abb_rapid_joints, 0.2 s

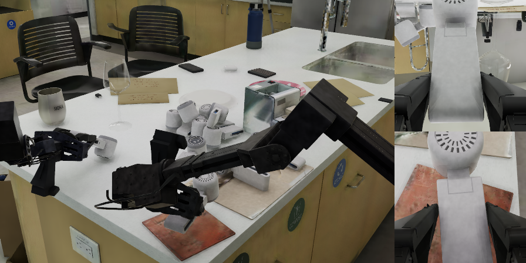R joints 55 58 -30 -56 81 113, 437 38 72, 58 -57 -58, -66 -75 7, 46. L joints 10 68 -41 82 -40 116, 732 282 99, 82 -50 -28, 53 85 2, 44. Camera -285 107 577, 90 -10 -42, -11 -99 0
T_ROB_R: MoveAbsJ [55.0,57.7,-30.4,-55.6,81.3,113.4], vmax, fine, tool0;
T_ROB_R: g_MoveTo 46.0;
T_ROB_L: MoveAbsJ [10.2,68.0,-41.1,81.5,-39.7,116.1], vmax, fine, tool0;
T_ROB_L: g_MoveTo 44.2;

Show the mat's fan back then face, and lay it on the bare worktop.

T_ROB_R: MoveAbsJ [55.3,58.6,-31.1,-56.0,81.4,113.7], vmax, fine, tool0;
T_ROB_R: g_MoveTo 1.1;
T_ROB_L: MoveAbsJ [10.8,65.8,-36.0,86.1,-38.3,115.0], vmax, fine, tool0;
T_ROB_L: g_MoveTo 39.7;
